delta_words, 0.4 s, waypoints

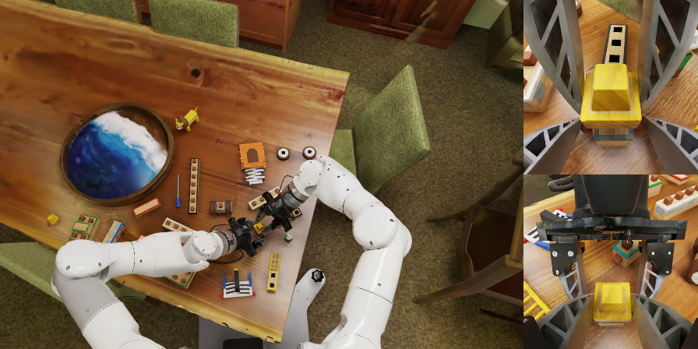R -15 1214 347, -60 71 -37, -53 -1 85, 31. L -22 1262 342, 60 70 39, 54 1 -84, 58. Camera 1285, -1 91 41, 100 1 0

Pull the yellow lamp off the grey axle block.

R right 3 down 1 near 4 tipaway 0 close 12 L right 1 near 1 tipaway 0 close 12
